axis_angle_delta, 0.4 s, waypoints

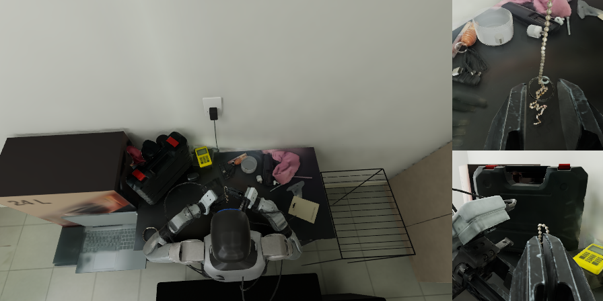R 233 1 210, 46 88 13, 89 -46 -2, 1. L 234 30 117, 49 -79 -37, -85 -53 2, 20. Camera -84 9 1178, 46 -1 -89, -5 -100 -2

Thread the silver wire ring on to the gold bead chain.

right position: -0.1 2.5 -1.1; rotation: -0.90 0.27 0.35 2.4; gripper: 0.0
left position: 0.2 2.4 -0.8; rotation: 0.43 -0.65 -0.62 1.1; gripper: 1.8
